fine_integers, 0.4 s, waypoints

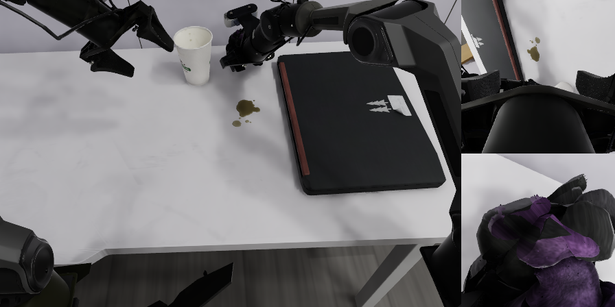R 547 -38 22, 53 26 -81, 43 -90 0, 54. L 358 151 195, 10 -63 -77, 19 77 -60, 100. Camera -184 36 593, 62 -3 -79, -8 -100 -2
54722,-3770,2210,-27920,-6338,-9062,5424,35823,15087,19500,2118,28082,-9810,9980

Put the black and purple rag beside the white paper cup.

54637,-3849,2326,-27923,-6339,-9056,9947,35821,15077,19518,2119,28078,-9817,8664
